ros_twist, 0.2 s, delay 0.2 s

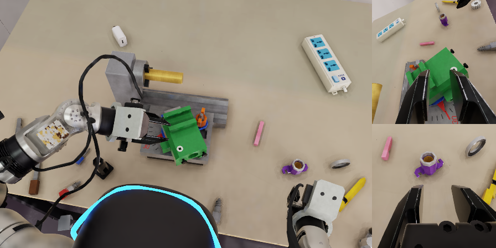R 278 -228 67, 81 0 -59, -5 -100 -7, 35. L 284 76 178, 31 -81 -50, -91 -11 -39, 25. Camera 46 -38 710, 44 13 -89, 28 -96 0

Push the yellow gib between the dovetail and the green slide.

right_twist: {linear: {x: -0.043, y: -0.096, z: -0.016}, angular: {x: -0.10, y: 0.26, z: -0.69}}
right_gripper: {position: 0.034}
left_twist: {linear: {x: -0.043, y: -0.019, z: 0.016}, angular: {x: 0.23, y: -0.36, z: -0.52}}
left_gripper: {position: 0.024}
